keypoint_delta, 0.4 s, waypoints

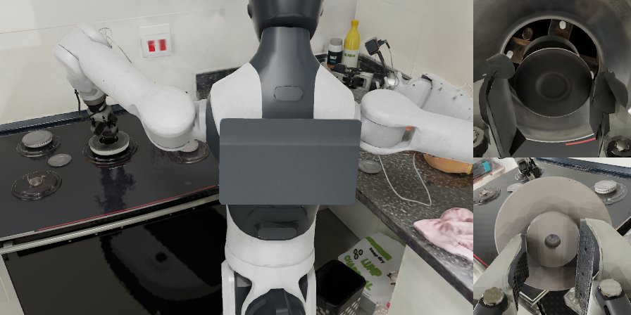R 277 541 1265, -93 -7 37, 35 19 92, 28. L -441 808 1394, 7 96 26, 96 1 -29, 40. Camera 856, 0 55 84, 100 0 0

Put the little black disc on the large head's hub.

R500500500510505526490494474 L497515497462500513539501489
